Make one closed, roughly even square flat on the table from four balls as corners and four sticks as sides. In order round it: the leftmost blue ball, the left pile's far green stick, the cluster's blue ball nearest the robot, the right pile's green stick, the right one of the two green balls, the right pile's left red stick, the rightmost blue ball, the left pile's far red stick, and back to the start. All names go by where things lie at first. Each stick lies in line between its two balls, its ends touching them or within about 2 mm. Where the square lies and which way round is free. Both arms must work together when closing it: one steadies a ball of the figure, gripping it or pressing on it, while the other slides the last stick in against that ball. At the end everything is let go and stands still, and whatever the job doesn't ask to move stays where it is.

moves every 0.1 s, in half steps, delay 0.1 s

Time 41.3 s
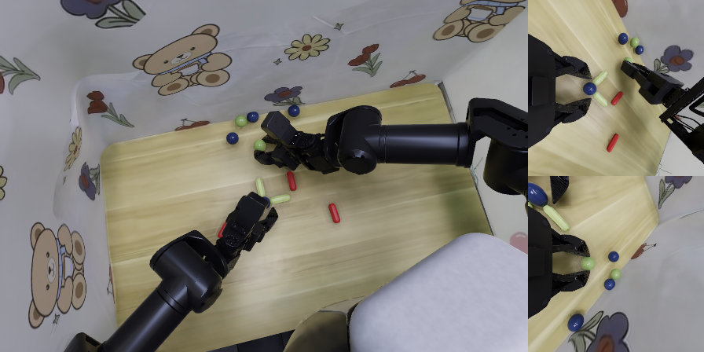C578 R498738324448579532553500585034e604641287 L502738284534577555585500447047e431656189

R506460492 L493452514
R510446485 L486436524
R520452472 L472444551504496499500
R527462460 L463466565502492499500
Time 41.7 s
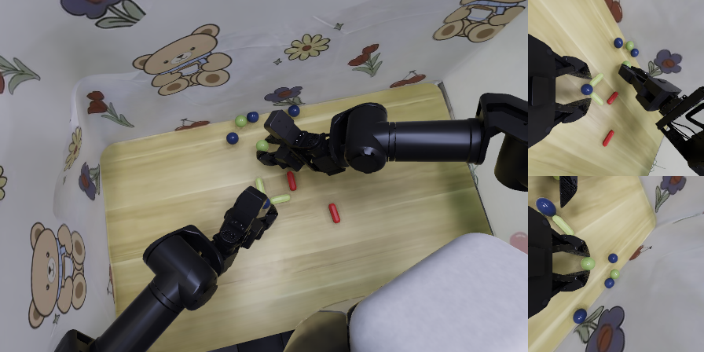C578 R500731321448579533554500584034e608639288 L501730286534577554585499447047e429655191

R533472452 L458480569501490502500
R519482470e530506490 L475484546502492501500
R520490466e529512486 L475492546502488499500
R528492457 L469498554499482498500
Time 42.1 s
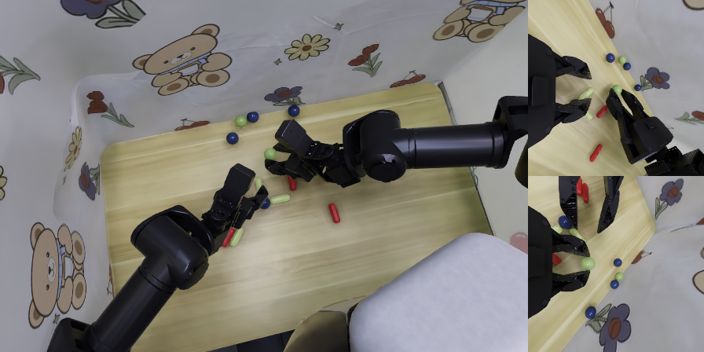C578 R506726314448579533553500585034e616638286 L494726297531577557588500452047e430656196

R537496443 L458496569502478499500
R523498463 L473494548502486499500e523522517
R525502460 L475498546500484500500e528524520
R531498455 L470500558500478500500
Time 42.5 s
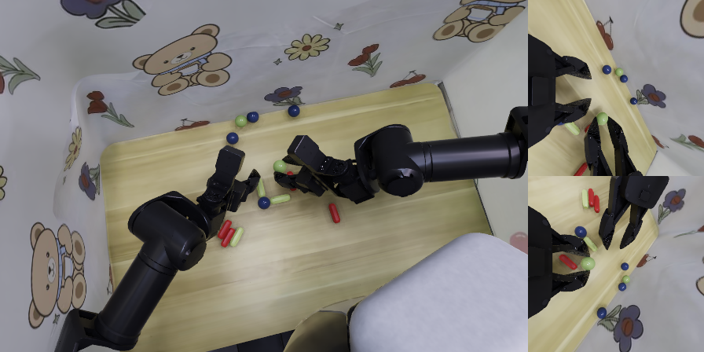C578 R512725305448579533554500584034e624640283 L488726308523577560593500464047e435661201

R541504442 L462500568502476499500
R525502460 L477498545502486499500
R525510462e527516476 L481502538500486500500
R528512457e531518469 L480506542500482500500
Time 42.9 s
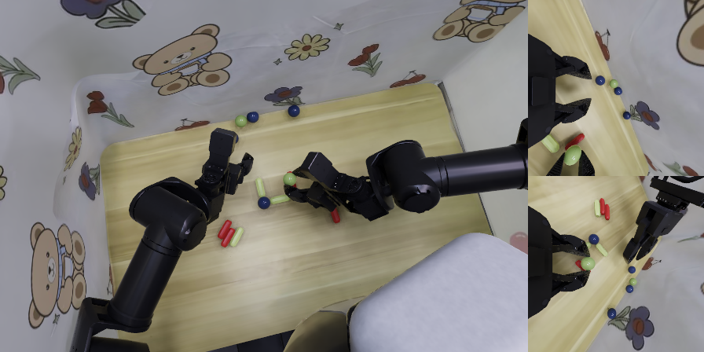C578 R518726297448579533553500585034e630640280 L483727317516576563597500475047e440664206

R533518452 L482506542499482498500
R519510468 L487504528499488498500
R513516480 L492504519500494500500
R509520485 L495506514502494499500
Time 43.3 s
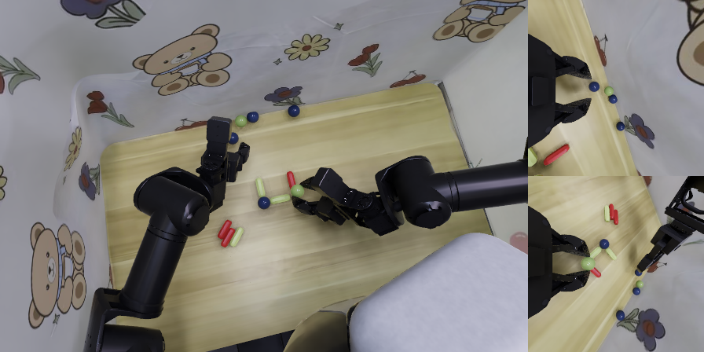C578 R523729290448579533553500585034e634643275 L480728324510577563599500485047e444667210

R511524487 L495506512
R508520492 L498508507
R507516494 L497506505498498501500
R505512495 L500502506
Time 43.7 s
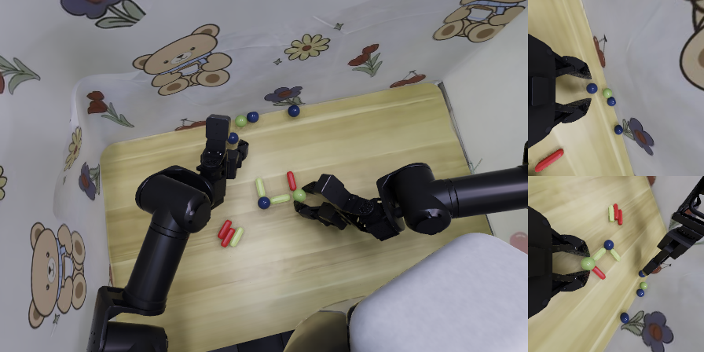C578 R524733288448579533553500585034e635644274 L479729326509576564599500487047e445667211

R503512497
R502512499
R500514500
R500512500
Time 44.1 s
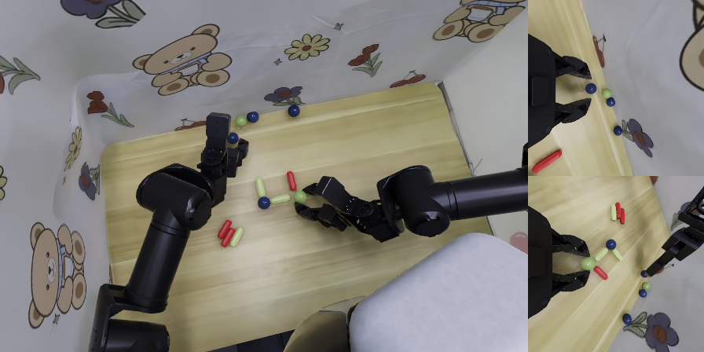C578 R525735287448579533553500585034e635645273 L479729326508576564599500487047e446667212

R500508500
hold
hold
hold
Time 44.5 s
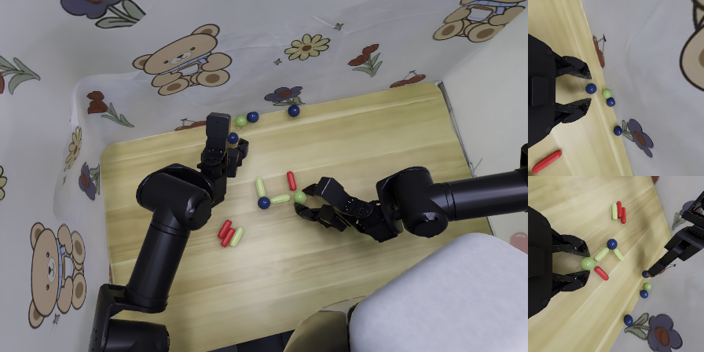C578 R525736287448579533553500585034e635646273 L479729326508577564599500487047e446668212

hold
R498504501 L503512510
R496508501 L505522517
R498506501 L504518514
R496504501 L503516510
R495502503 L500516508
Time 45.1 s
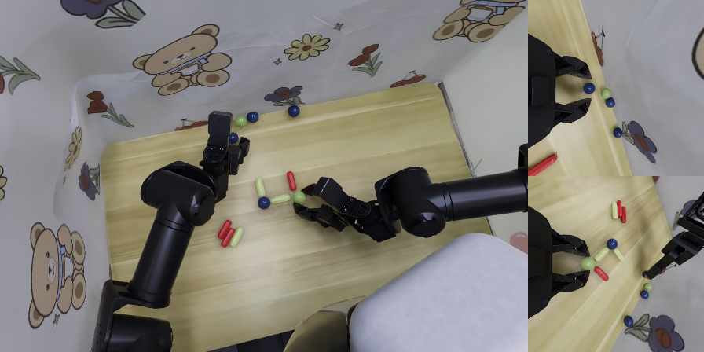C578 R524737287448579533553500585034e634646273 L480733329508577564599500487047e447668214

R495502503 L501518504
L501514504
L501512504
R497500503 L501510502
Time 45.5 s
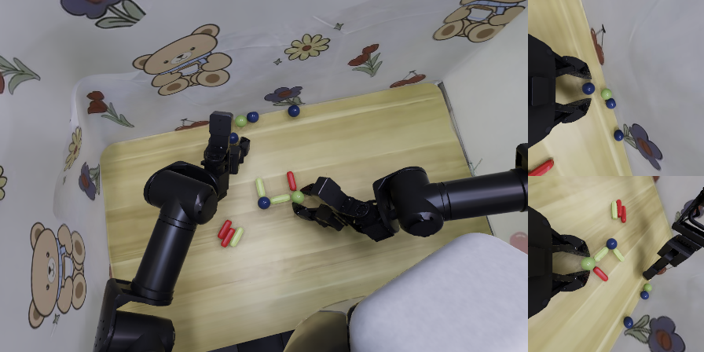C578 R523738288448579533553500585034e633647273 L480736330508577564599500487047e448668214

R497500503 L500512500
R497500503 L501510502
R497500505 L500508500
R497500505
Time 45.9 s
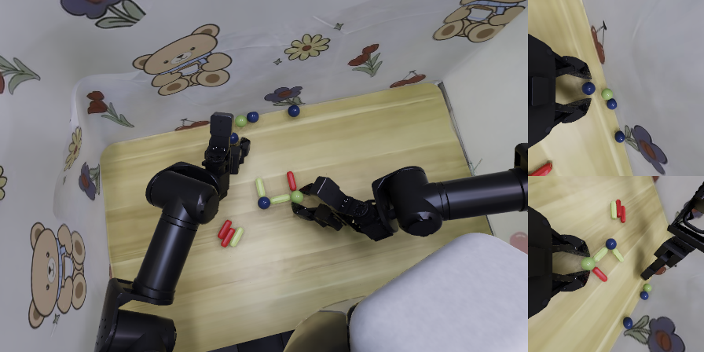C578 R523738288448579532553500585034e633647273 L480738330508577564599500487047e448668215

hold
hold
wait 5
R500500500500500500515 L500500500500498500460
R500500500500500500515 L500500500500498500460
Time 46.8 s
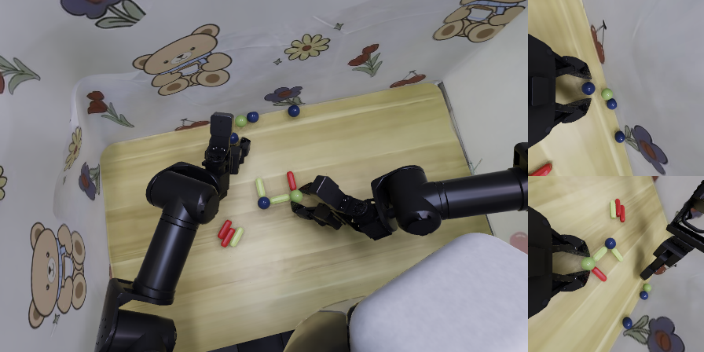C578 R522738288448579533553500585034e632647273 L480738330508577564599500488039e448668215

R500500500500500500513 L500500500500500500462
R500500500500500500506 L500498500500500500467
L500498500500500500467
L500498500500500500467
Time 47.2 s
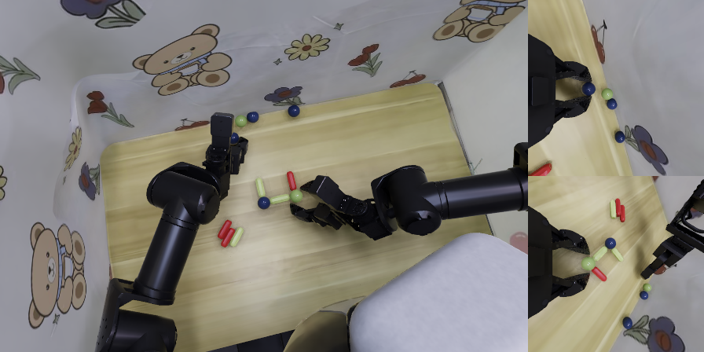C578 R522738288448579533553500585047e632647274 L480738330508577564599500488034e449668215

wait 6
R500488500 L498488501
R500476500 L500478500
R499452511 L504456493502498499490
R500436523 L512440484
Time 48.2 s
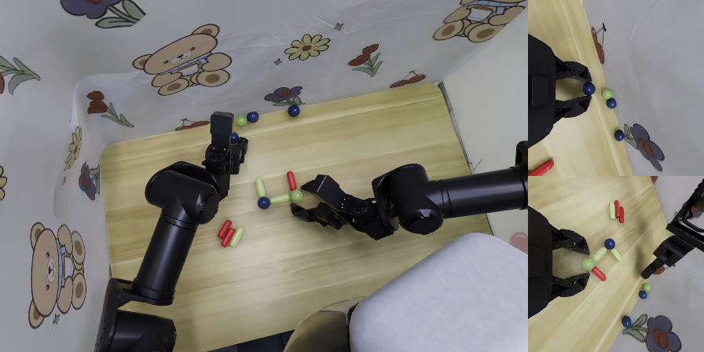C578 R523734288449580532553501585047e633645275 L480734329508577564599500488034e449669213

R499446550 L525452469502494499490
R502466570501504502500 L532468456502492499490
R506480579e503488505 L545480445499492498490
R505488550e502498499 L529486468
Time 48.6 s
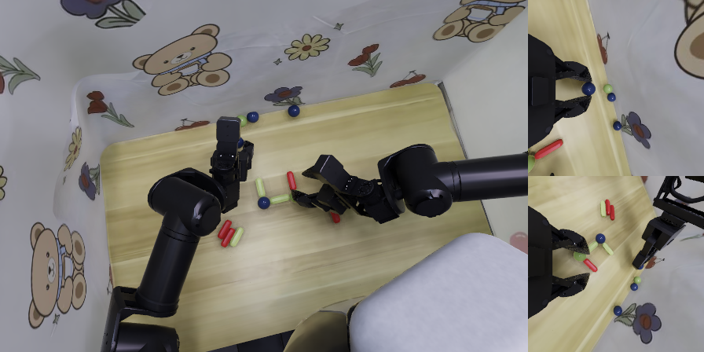C578 R523727298448579532554501584047e634640277 L484727322504576564600501493034e450671209

R503492549499506502500 L531500467501496498490
R505500559496508501500 L532510456500494500490
R509496582498510501500 L547518442499494498490
R503496551498506501500 L534510464
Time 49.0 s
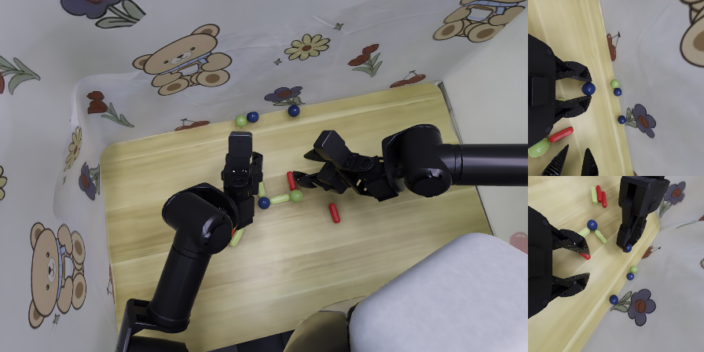C578 R524726309449580533557503582047e634639278 L490727314501576565600501497034e454674202

R504498553498508501500 L523522475
R503500559495510503500 L512530484
R506496579495514503500 L519542476e517508477
R504496553497510503500e490508501 L512530482e514506484
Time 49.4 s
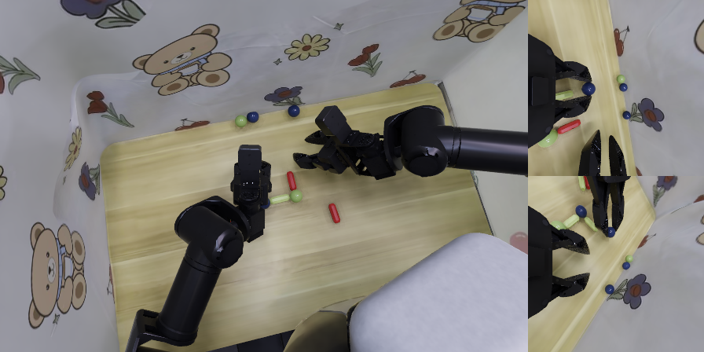C578 R525726323450580533563507577047e632638280 L494732309501576565600501498034e456675197

R501498551499508502500e488510501 L510520491
R503504559495510503500 L502516499
R506502569494512502500 L501520498
R503498551498510501500 L501516498
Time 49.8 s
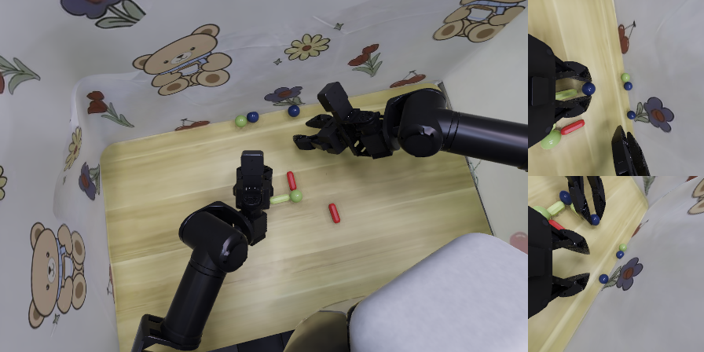C578 R525726332451580534567510573047e629639281 L495734308501576565600500498034e458676195

R498502540499506502500 L501510498
R499506535497504503500 L501506498
R499504537498506501500 L501504498
R499502529 L501504498
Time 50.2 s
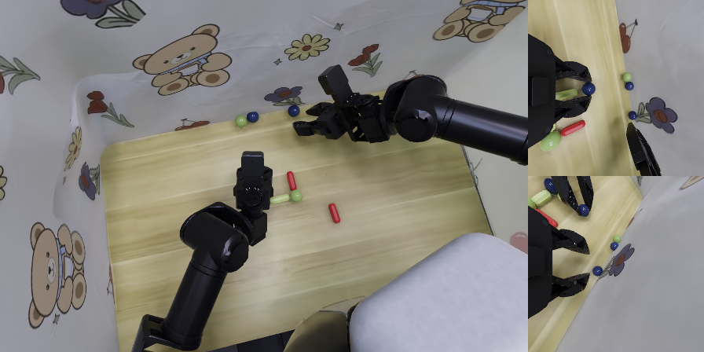C578 R526726340452581534570512570047e625639283 L495736308501576565600500498034e458676195

R497504521501502502500
R501504518501502502500e491510498
R499504513
R496506507498502501500
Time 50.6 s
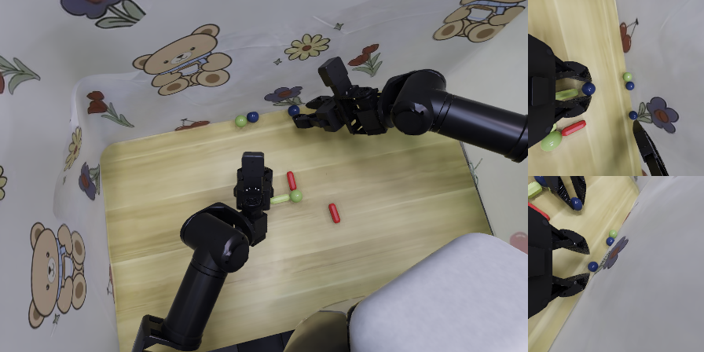C578 R525727345452580535572513569047e623640283 L495736308501576565600500498034e458676195

R496508509
R496508509
R498508509500502500500
R499504504
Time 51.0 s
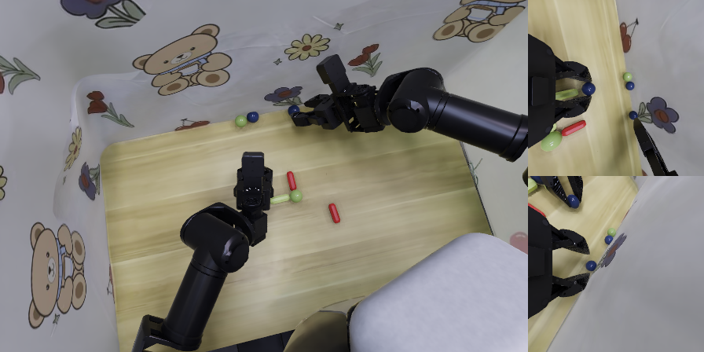C578 R525728347452580535572514568047e621640284 L495736308501576565600500498034e458676195

hold
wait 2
R492514508 L499504498
R488522516 L499506498
R490520509 L501506498
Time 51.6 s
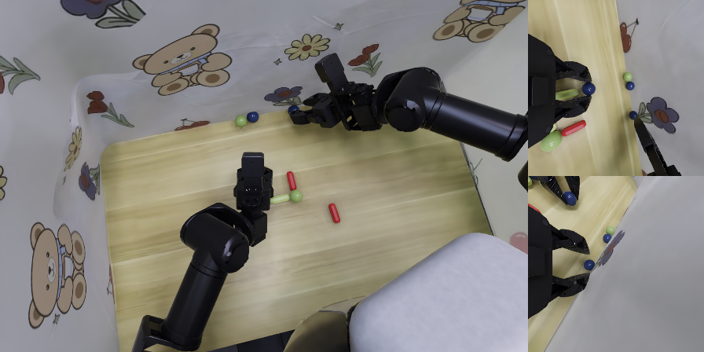C578 R523730348452580535573514567047e619641284 L495737308501576565600500498034e458676195

R495520505 L501504498
R495520503 L501502496
R496520501 L501502496
R499516502
